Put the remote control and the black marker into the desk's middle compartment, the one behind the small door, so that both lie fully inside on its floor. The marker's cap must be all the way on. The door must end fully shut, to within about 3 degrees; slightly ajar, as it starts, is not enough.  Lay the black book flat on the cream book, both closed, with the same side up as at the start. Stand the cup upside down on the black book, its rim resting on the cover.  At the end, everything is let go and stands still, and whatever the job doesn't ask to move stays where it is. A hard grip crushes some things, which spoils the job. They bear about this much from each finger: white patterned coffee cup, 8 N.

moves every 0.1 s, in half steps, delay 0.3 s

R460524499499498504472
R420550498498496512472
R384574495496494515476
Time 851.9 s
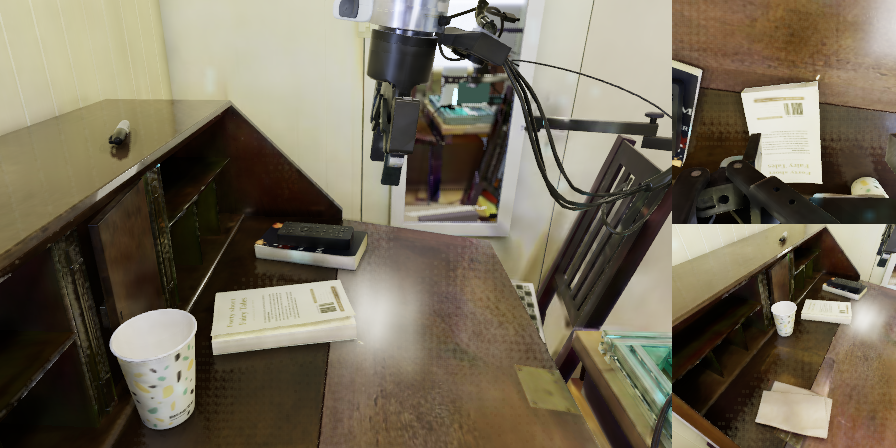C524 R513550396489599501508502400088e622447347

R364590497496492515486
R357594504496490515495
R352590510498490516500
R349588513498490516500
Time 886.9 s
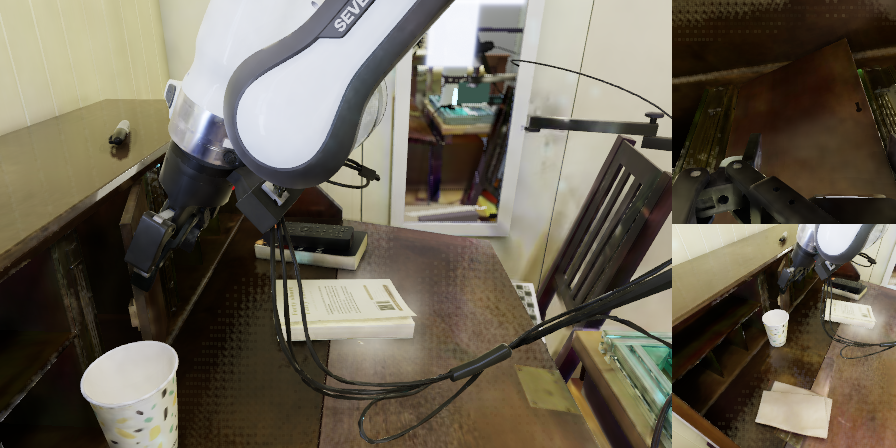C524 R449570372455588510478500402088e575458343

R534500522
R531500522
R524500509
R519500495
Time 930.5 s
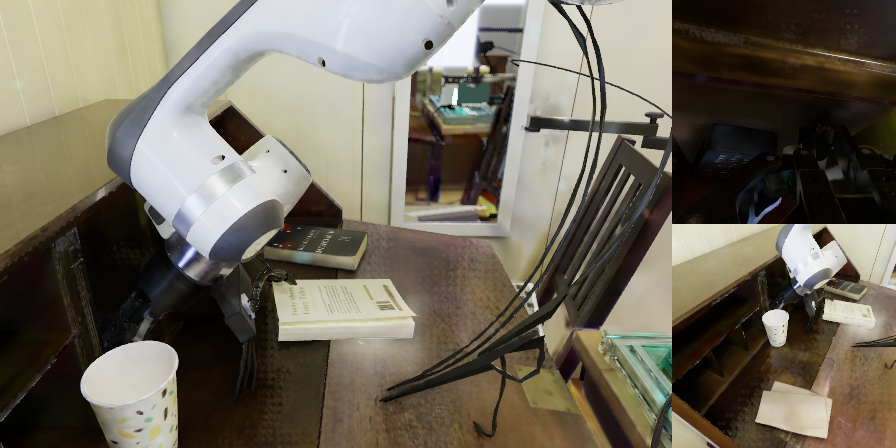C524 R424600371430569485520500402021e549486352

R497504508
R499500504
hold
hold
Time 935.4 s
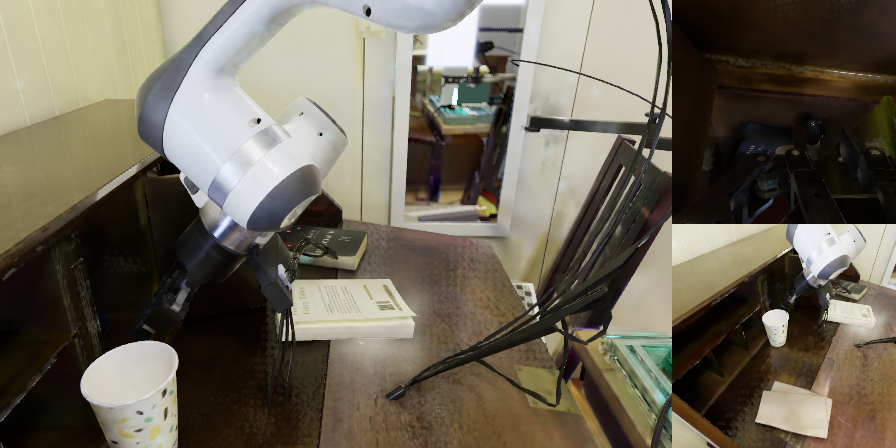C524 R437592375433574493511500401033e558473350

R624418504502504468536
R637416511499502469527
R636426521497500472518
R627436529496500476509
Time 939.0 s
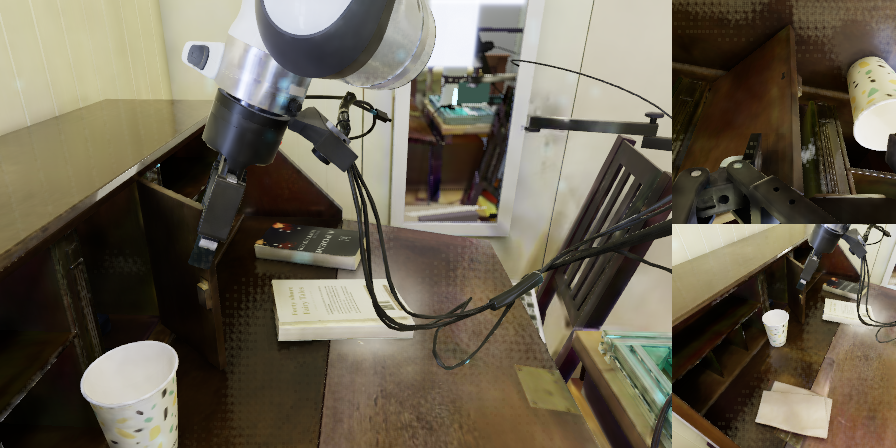C524 R460561364458591493517500401088e588452344

R429502474500496513500
R428502481500496513500
R440500486501496511500
R442500490501496508500
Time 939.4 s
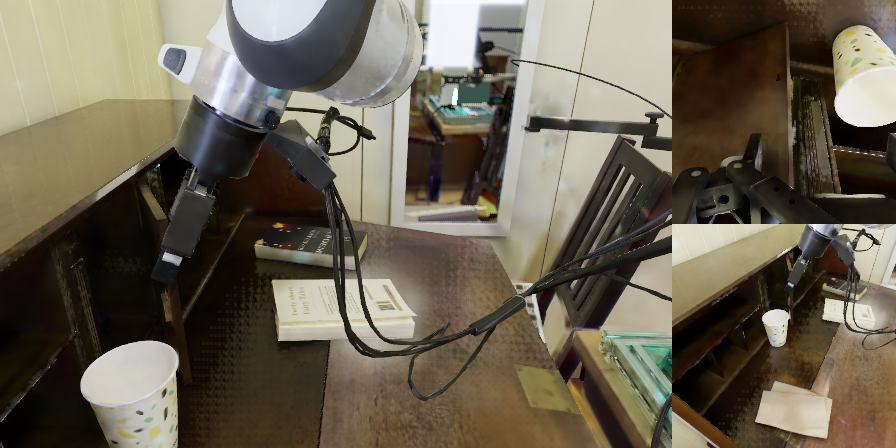C524 R453561358454588491517499401088e584454342

R444500494501496508500
R448498495499496507500
R451500497499496507500
R456500498501496506500
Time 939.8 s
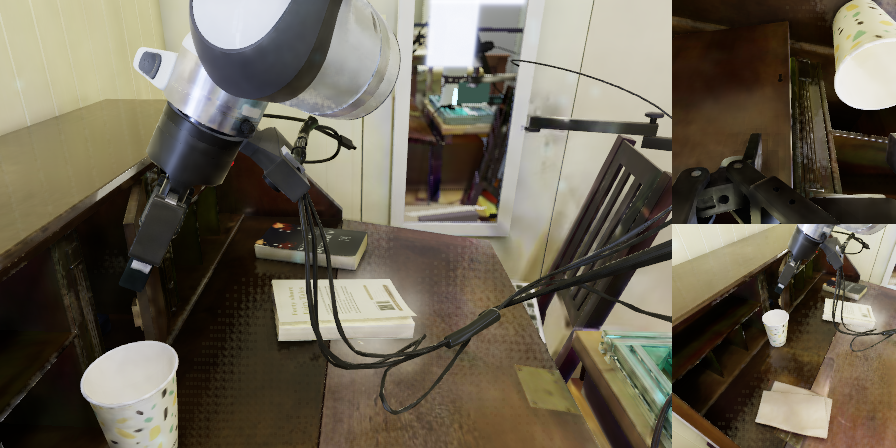C524 R447561356451587491517500401088e580456341

R464502500501496506500
R466500501499496504500
R467500500499496504500
R464500500499496504500
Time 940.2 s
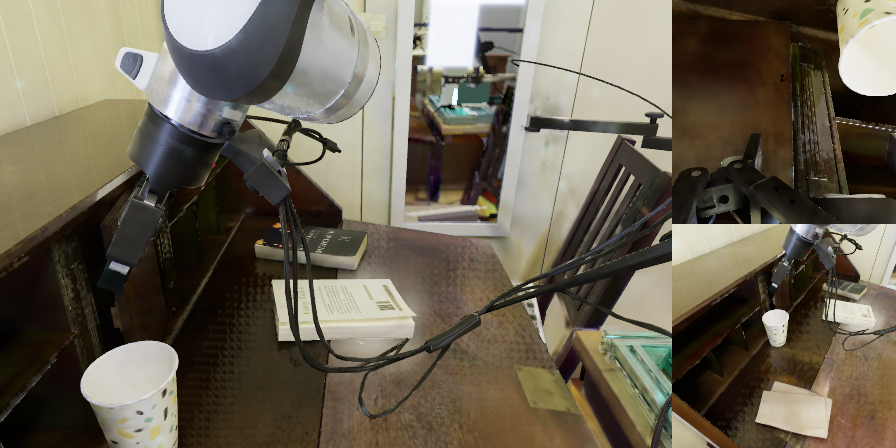C524 R442561356450586491517500402088e577457340

R466500498499494504500
R470502496500494503500
R476502499
R481502498
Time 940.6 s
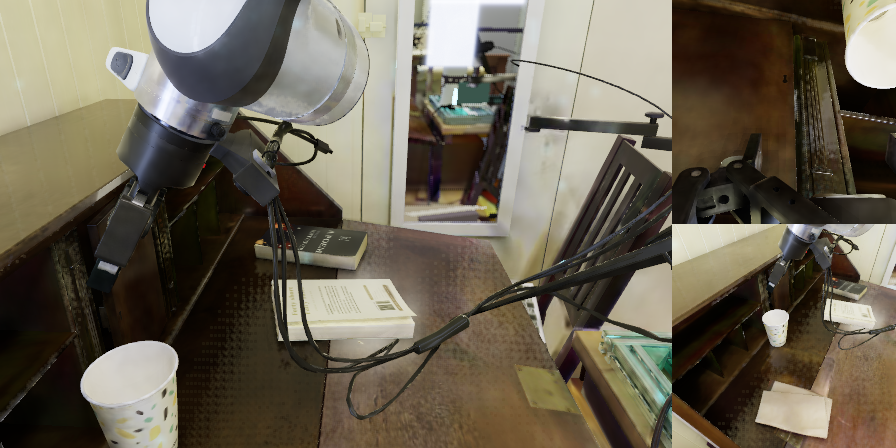C524 R440561356449585491518500402088e575458340

R484500498
R487500497
R487500497
R490500497
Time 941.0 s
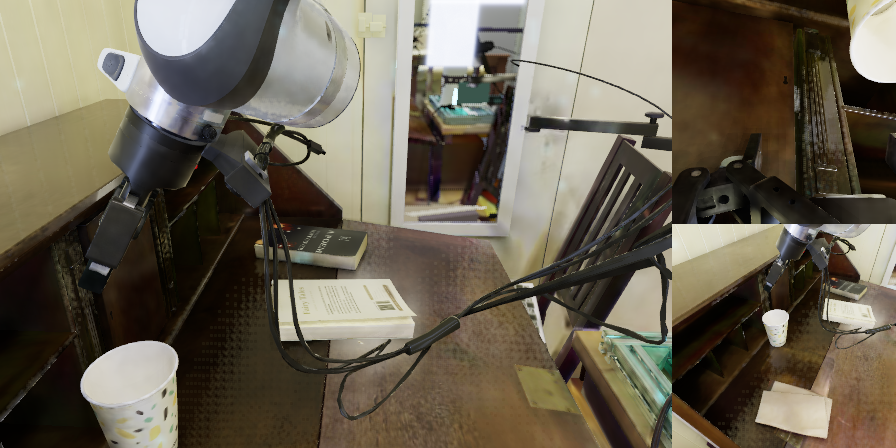C524 R438561356449585491518501402088e574459340

R494502498
R494500498
R494498498
R494498498
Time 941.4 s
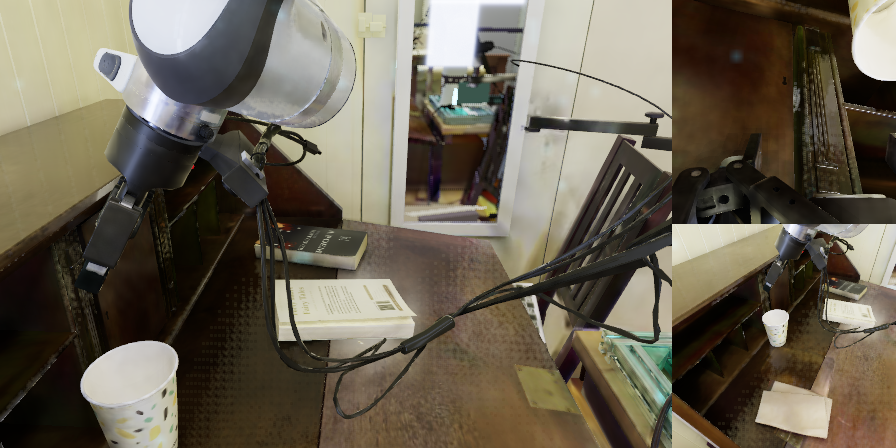C524 R438561356449585490519501402088e574460340

R494498498
R494498498
R494498498
R494498498
R494498498
R494498498
R539506508501500498500
R586512517501500496500
R625528542502500488500
R656536564502502484500
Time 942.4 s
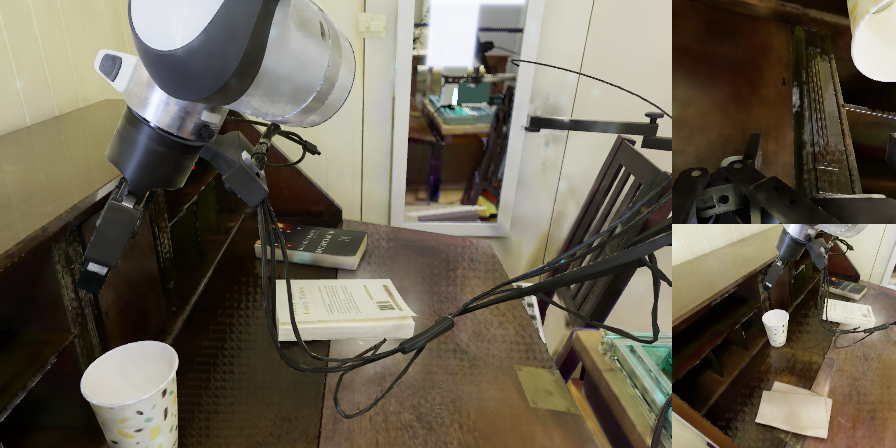C524 R438561356449585490520500402088e574459341

R672538580503502480500
R679538583505500478500
R683540578504498475500
R684542574504498475500
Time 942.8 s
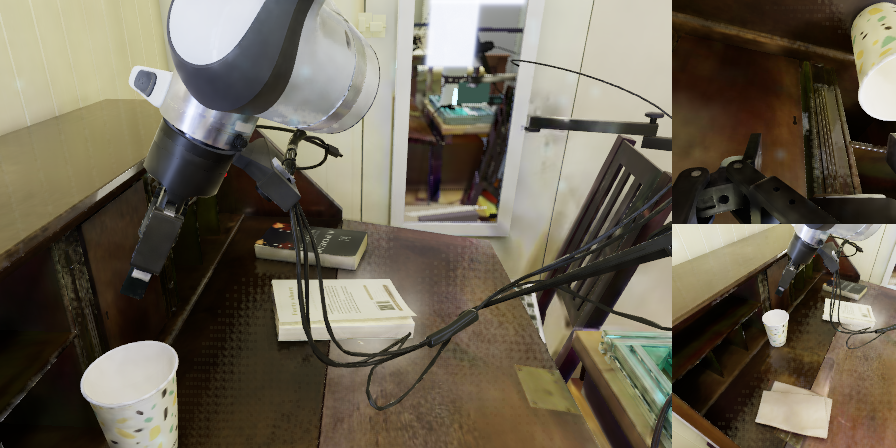C524 R450567364454588491520500402088e578457343

R682542573503498477500
R680544569501498476500
R679544567501498476500
R677542566501498476500
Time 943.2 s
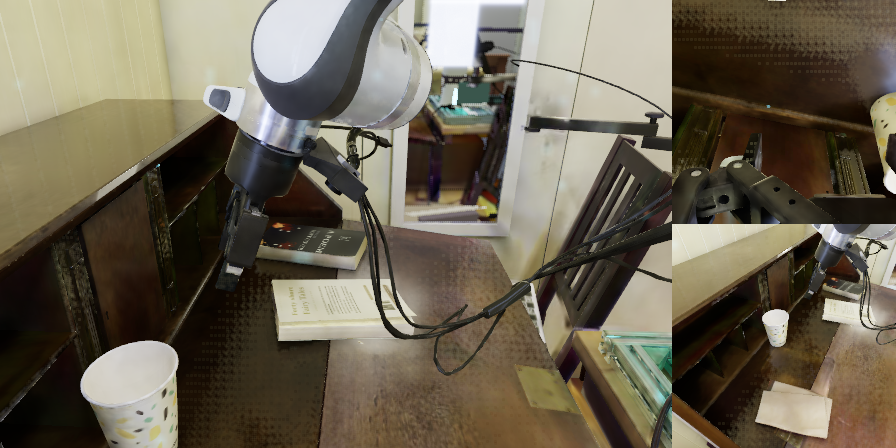C524 R470575378464593494520502402088e585454346

R674542564501498476500
R672542563500498477500
R669542560502498478500
R666542558502498478500
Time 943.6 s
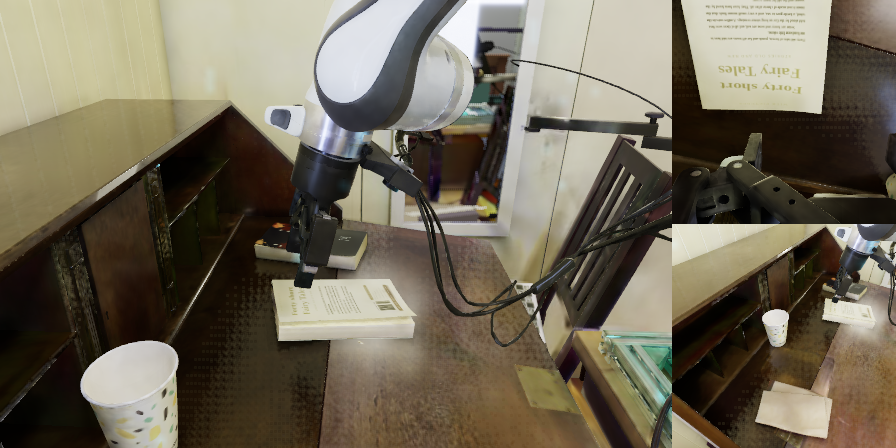C524 R490583392475597496521502402088e589452350

R655538549501498480500
R643534539499498482500
R621526527500500484500
R606522518498500486500
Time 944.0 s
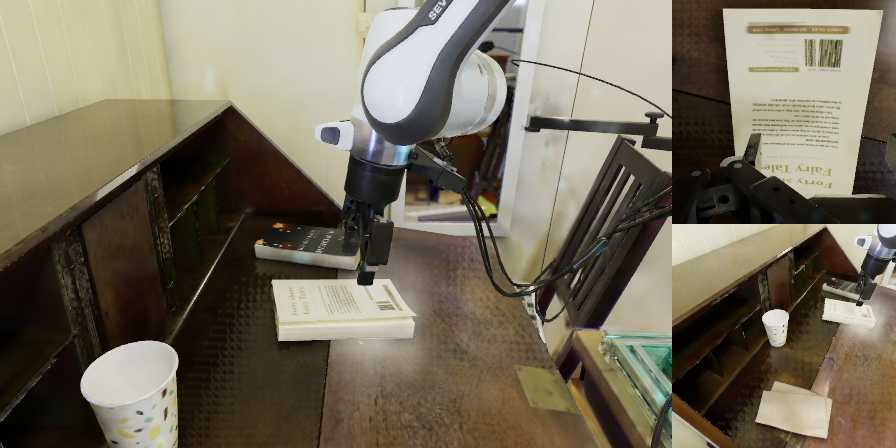C524 R510590405486599499522502402088e592452353

R585516506497500490500
R571512497498498493500
R554508489498498493500
R544504484
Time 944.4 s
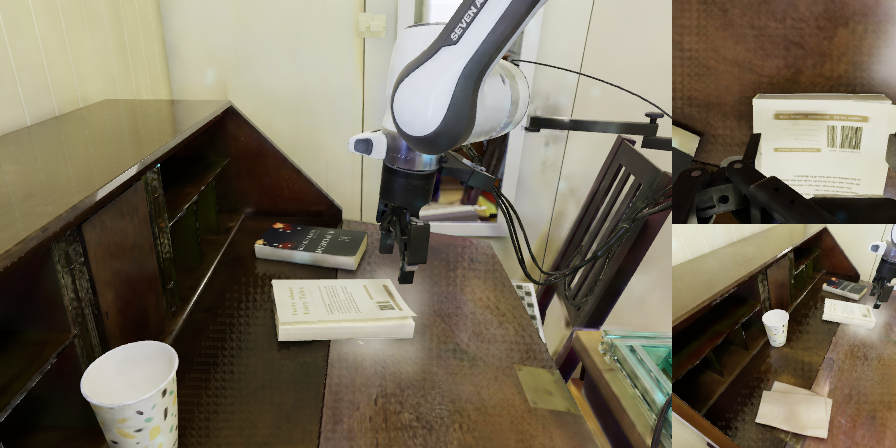C524 R523594413493600500522501402088e593452355

R535502479
R532502479
R532502479
R532502479
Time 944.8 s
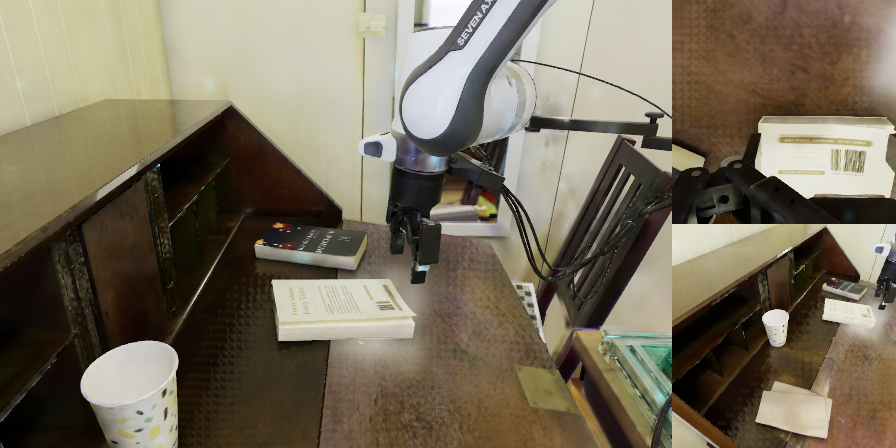C524 R525595414494600500523501403088e594452355

R528500481
R519494482
R507490485
R499490489
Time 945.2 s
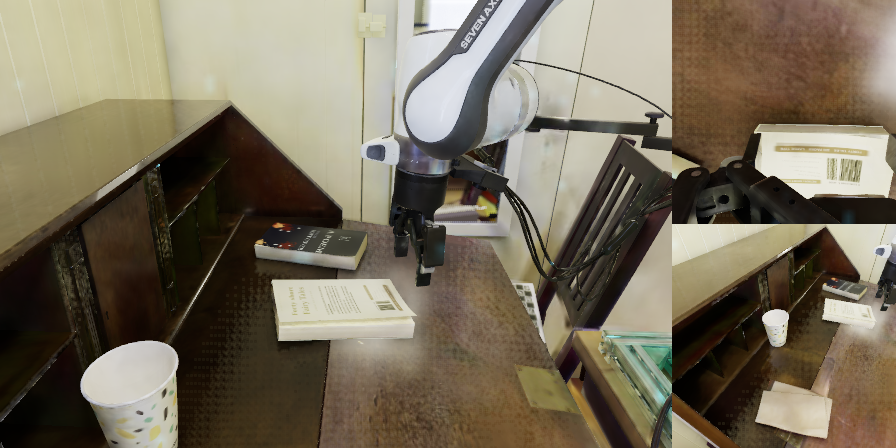C524 R528596413496600499524500403088e594451355

R496494492
R497498498
hold
R499504504
